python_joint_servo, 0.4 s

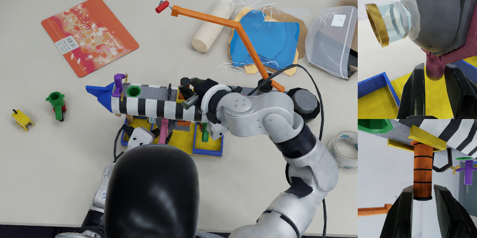R joints -80 -55 17 -12 -61 -68 44, 337 -32 272, 69 55 -47, -63 78 0, 19. L joints -18 12 -11 -4 -6 11 -21, 343 14 61, 78 -61 -11, -62 -79 -2, 18. Camera -101 -28 893, 50 1 -87, 3 -100 0
right.servo_j([-1.401, -0.961, 0.301, -0.208, -1.072, -1.180, 0.761])
right.gripper.move(0.019)
left.servo_j([-0.322, 0.201, -0.194, -0.063, -0.107, 0.185, -0.374])
left.gripper.move(0.018)

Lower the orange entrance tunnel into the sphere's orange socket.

right.servo_j([-1.342, -0.946, 0.287, -0.249, -1.131, -1.173, 0.734])
right.gripper.move(0.012)
left.gripper.move(0.015)
